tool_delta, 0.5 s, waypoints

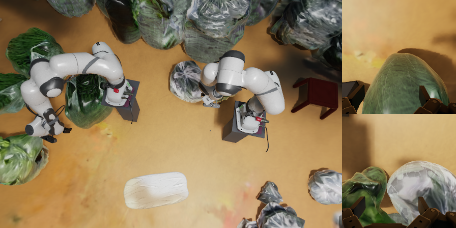R 335 1516 671, 4 94 34, -99 0 12, 88. L -792 1568 423, 16 94 31, -91 2 41, 88. Camera 1901, 2 95 32, 100 -2 0

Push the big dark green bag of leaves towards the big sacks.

R500500500500500500501 L533525661499482502500
